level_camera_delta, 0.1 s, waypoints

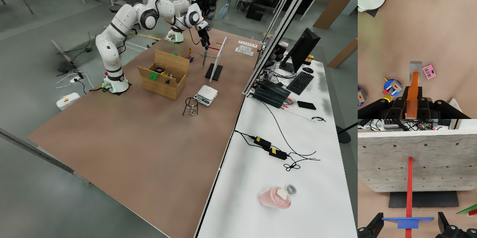R 318 656 1323, 53 82 -21, -36 0 -93, 88. L 276 532 1635, 2 100 -9, 99 -1 12, 15. Camera 868, 5 81 59, 100 -7 0

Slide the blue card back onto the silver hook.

R503507501500501500500 L500501500500500500485
